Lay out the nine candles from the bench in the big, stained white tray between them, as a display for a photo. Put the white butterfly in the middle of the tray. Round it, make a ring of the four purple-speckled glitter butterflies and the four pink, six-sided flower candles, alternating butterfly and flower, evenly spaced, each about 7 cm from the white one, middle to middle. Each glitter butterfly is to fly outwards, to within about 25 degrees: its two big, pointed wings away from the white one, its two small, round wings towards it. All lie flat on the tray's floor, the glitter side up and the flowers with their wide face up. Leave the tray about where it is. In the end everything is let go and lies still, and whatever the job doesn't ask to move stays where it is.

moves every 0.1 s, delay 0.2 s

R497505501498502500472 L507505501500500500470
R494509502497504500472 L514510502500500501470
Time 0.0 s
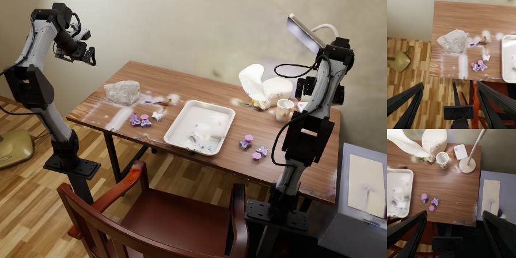C542 R608647453512588546596501474098 L394646512512586549596502473098

R489516503496506501486 L525515504500500501486
R488520504496508501500 L531517504501500500500
R488520504497508500500 L532518504
R488518504498509500500 L531518503501497499500
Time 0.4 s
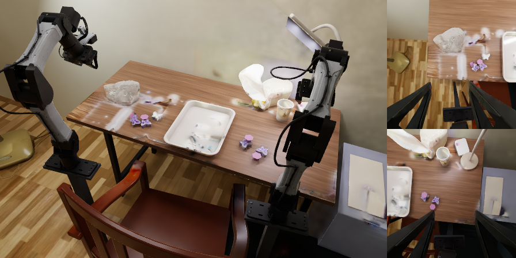C542 R605651454511590542596501472070 L400651513513588547595503469069

R487517503499509500500 L531518503502497499500
R487518503498509500500 L532519504501497499500
R492511501499508500500 L520512502501496499500
R493511502500508500500 L521513504500496499500
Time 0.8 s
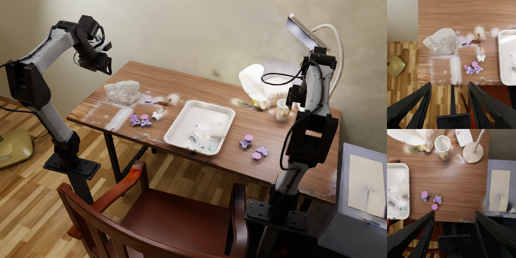C542 R599659455512592536594501467070 L413658515514587547594503466069

R491514505500508499500 L526517506501497500500
R487518505498507500500 L534523507
R492511503499506500500 L522518505499497500500
R493513504499507500500 L521516505499497500500
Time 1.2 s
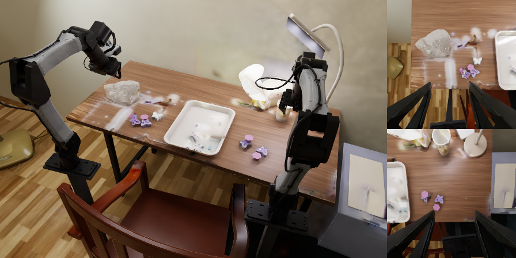C542 R595665456513594533592501462070 L422663516515587547594503465069

R490517506498507500500 L526516506
R486523506497507501500 L534522506
R492516505498506500500 L523518504
R492516504498507500500 L522518504500498500500
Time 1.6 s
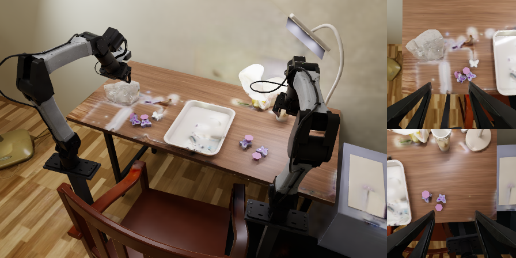C542 R591670457513594530591501458070 L431670517515587547593503464069

R490517506498507500500 L527517506
R487523507497507501500 L534522506500500500500
R492517505498506501500 L523519503
R491516504498507500500 L523517504
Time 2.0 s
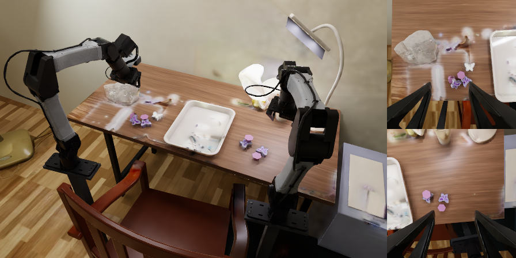C542 R588676458513595527589501453070 L440676519516587547593503463069

R489517506498507500500 L528516506
R486523507497507501500 L536521507501499499500
R491518504497506500500 L525514505
R491517504498506501500 L526511506
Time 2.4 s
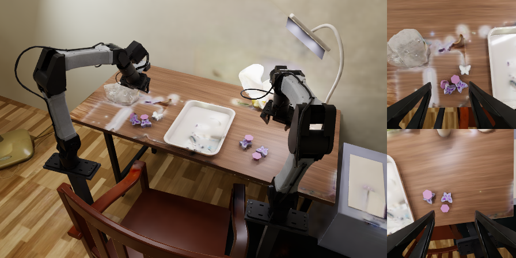C542 R584682459513596523586501449070 L448684520515588545592504462069

R489519506498506501500 L531509509503499498500
R486524506497507502500 L539514510503500498500
R489519503497505501500 L529508509503499498500
R491519502498505502500 L523506508503499497500
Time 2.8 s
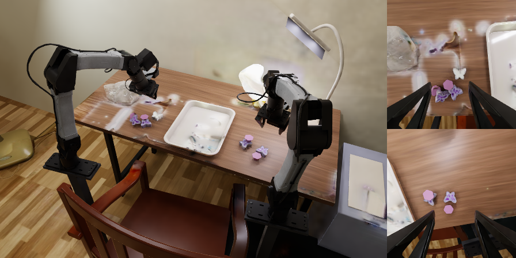C542 R580688461512597519583501445070 L456692520514589543592505461069

R491520503499505502500 L521505509504499496500
R490523503498505503500 L521509508503499497500
R490521501497504503500 L518511505
R492514501498503503500 L513506505
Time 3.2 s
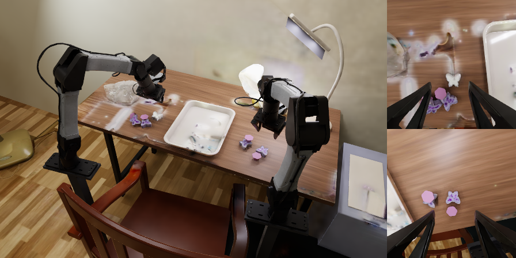C542 R578694462511598517581501441070 L463697521515589544591504460069

R494512501499502502500 L511503505502499498500
R495512502 L509502505503499497500
R495513501 L507505504502499498500
R495512500 L504509501
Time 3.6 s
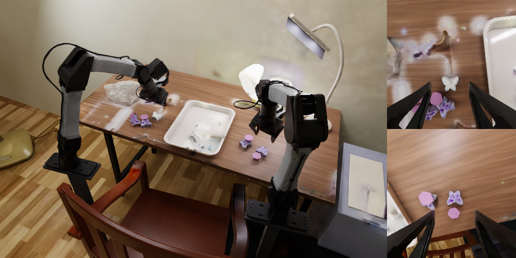C542 R577699462511598515579501438070 L465701522516589544591504459069

R496509500 L502510499
R497508501 L502511500
R499509501 L502510501
R500509501 L501511501500500500500
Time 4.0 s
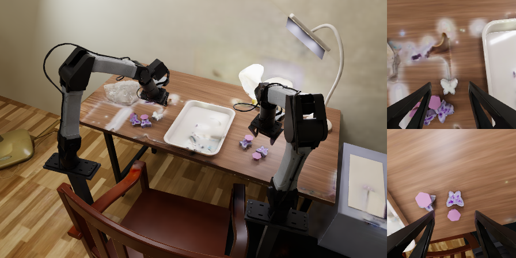C542 R576701462511598515578501438070 L466702523517588545591503459069

R499507500 L501509500
R499505501 L501506500
R498504501 L502504501
R498503501 L502504501
